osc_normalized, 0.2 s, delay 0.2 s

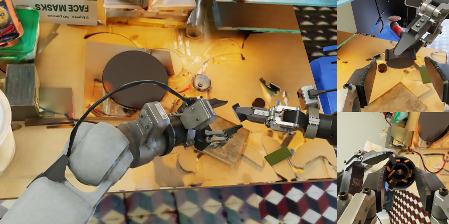R 443 -106 210, 33 89 -31, 16 -37 -91, 35. L 435 -78 217, 33 -88 -33, -93 -37 6, 54. Camera 169 195 847, 39 -21 -90, -9 -98 18

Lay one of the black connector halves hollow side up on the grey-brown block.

[0.053, -0.007, -0.107, -0.204, -0.094, 0.005, 1.00, -0.011, 0.025, 0.010, -0.117, 0.159, -0.009, -0.09]
